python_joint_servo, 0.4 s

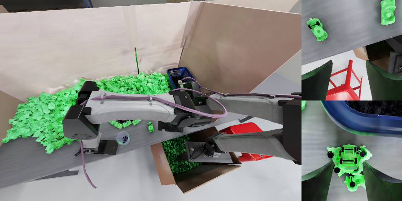R joints 25 77 33 -5 8 7, 292 -198 54, 65 14 -75, 24 -97 3, 52. L joints -82 117 106 -77 -23 -78, 85 -76 132, 40 2 -92, -6 -100 -5, 61. Camera -75 -1 569, 61 3 -79, 3 -100 -2
right.servo_j([0.431, 1.351, 0.580, -0.090, 0.147, 0.119])
right.gripper.move(0.052)
left.servo_j([-1.439, 2.044, 1.845, -1.340, -0.408, -1.366])
left.gripper.move(0.061)

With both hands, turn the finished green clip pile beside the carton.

right.servo_j([0.432, 1.344, 0.569, -0.081, 0.149, 0.118])
right.gripper.move(0.046)
left.servo_j([-1.440, 2.031, 1.835, -1.335, -0.401, -1.363])
left.gripper.move(0.062)
